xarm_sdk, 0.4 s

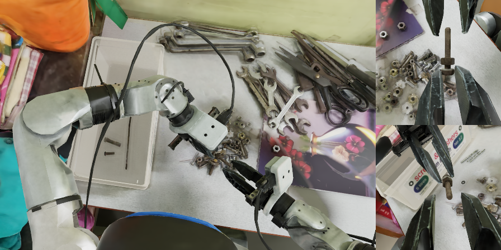R 184 -78 130, 53 79 -30, 63 -60 -49, 24. L 214 -36 122, -39 -60 -69, -84 54 1, 10. Camera 98 -2 722, 26 4 -96, 14 -99 0
right.set_servo_cartesian([183.8, -78.0, 129.6, -121.3, -54.7, -7.3])
right.set_gripper_position(246)
left.set_servo_cartesian([213.9, -35.7, 122.5, 179.0, -46.1, -121.8])
left.set_gripper_position(106)

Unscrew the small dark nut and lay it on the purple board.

right.set_servo_cartesian([191.3, -68.8, 126.0, -121.5, -55.2, -7.0])
right.set_gripper_position(244)
left.set_servo_cartesian([213.9, -35.7, 122.4, 179.0, -46.1, -121.8])
left.set_gripper_position(0)
